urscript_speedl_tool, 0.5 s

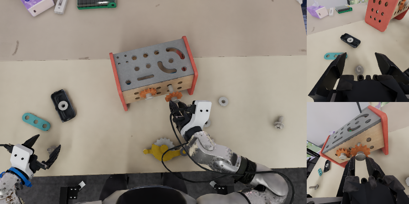R 74 716 188, -36 41 84, 86 49 13, 24. L -308 754 76, 36 50 79, 91 0 -42, 70. Camera 847, 1 97 26, 100 -1 0

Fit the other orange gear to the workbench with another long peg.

speedl(in_tool([0.003, -0.001, 0.009, 0.00, 0.00, 0.00]), a=5) # right
rq_move(255) # right
speedl(in_tool([0.001, 0.000, 0.000, 0.00, 0.00, 0.00]), a=5) # left
rq_move(30) # left
